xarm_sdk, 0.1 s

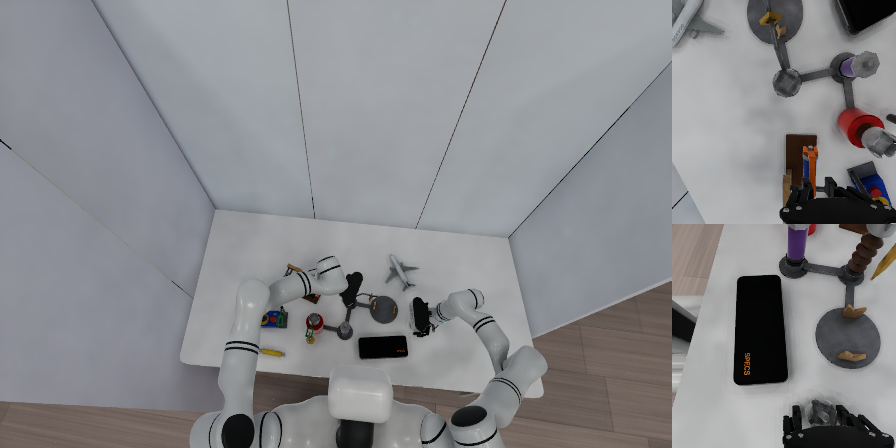R 320 -240 20, 0 25 -97, 100 0 0, 50. L 414 111 144, 19 20 -96, -91 41 -9, 22. Camera 27 21 1349, 46 1 -89, 1 -100 -1
right.set_servo_cartesian([320.5, -239.9, 20.0, 179.7, -14.8, 90.1])
right.set_gripper_position(680)
left.set_servo_cartesian([413.6, 111.5, 143.6, -174.5, 14.9, -112.6])
left.set_gripper_position(300)

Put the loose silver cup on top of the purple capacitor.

right.set_servo_cartesian([320.2, -240.0, 19.8, 179.7, -14.8, 89.7])
right.set_gripper_position(115)
left.set_servo_cartesian([413.5, 111.5, 143.6, -174.5, 14.9, -112.6])
left.set_gripper_position(417)
